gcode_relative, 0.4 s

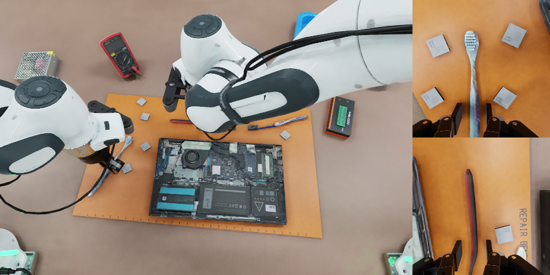R 375 16 20, -1 -1 -100, 99 -12 0, 36. L 233 278 16, 0 2 -100, -46 -89 -1, 36. Camera -8 8 709, 43 1 -90, 2 -100 0

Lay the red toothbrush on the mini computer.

T1 G91 G1 X-0.8 Y-1.7 Z-2.7 A0.0 B0.0 C0.0 S35.8
T2 G91 G1 X0.0 Y0.0 Z0.0 A0.0 B0.0 C0.0 S36.2
